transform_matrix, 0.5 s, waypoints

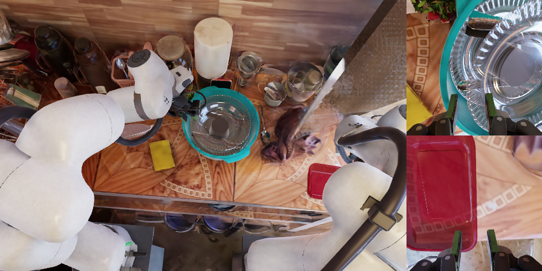R 340 -541 116, -9 1 -100, 99 -7 -9, 34. L 441 40 179, -2 -36 -93, -1 -93 36, 36. Camera -15 -36 1150, 37 2 -93, 8 -100 1
right matrix: 0.069 0.994 -0.089 0.340 0.998 -0.068 0.012 -0.541 0.006 -0.089 -0.996 0.116; gripper: 0.034
left matrix: 1.000 -0.010 -0.021 0.441 -0.017 -0.934 -0.356 0.040 -0.017 0.356 -0.934 0.179; gripper: 0.036

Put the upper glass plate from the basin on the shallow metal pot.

right matrix: 0.064 0.994 -0.090 0.339 0.998 -0.064 0.006 -0.541 0.000 -0.090 -0.996 0.116; gripper: 0.035
left matrix: 1.000 -0.005 -0.010 0.446 -0.008 -0.932 -0.361 0.025 -0.007 0.362 -0.932 0.150
